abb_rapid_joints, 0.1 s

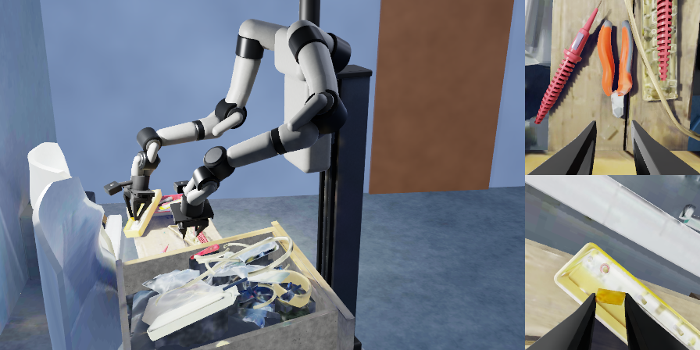R joints -9 4 -10 -82 -11 73 -20, 539 -164 52, 22 7 -97, 27 -96 -1, 26. L joints -27 56 -49 -102 -4 18 -54, 454 178 127, 1 -38 -92, -100 -1 0, 32. Torso joints 720. Base. Camera 819 1618 831, -35 -87 -34, -93 37 0
T_ROB_R: MoveAbsJ [-8.7,4.1,-9.8,-81.5,-10.8,73.4,-19.8], vmax, fine, tool0;
T_ROB_R: g_MoveTo 26.0;
T_ROB_L: MoveAbsJ [-26.5,56.3,-48.7,-102.0,-3.7,18.1,-53.9], vmax, fine, tool0;
T_ROB_L: g_MoveTo 31.6;
Set_torso [720.0];
Set_base [0.0,0.0,0.0];

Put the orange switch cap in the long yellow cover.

T_ROB_R: MoveAbsJ [-8.8,3.7,-9.6,-80.4,-11.0,72.5,-19.7], vmax, fine, tool0;
T_ROB_R: g_MoveTo 0.0;
T_ROB_L: g_MoveTo 32.7;
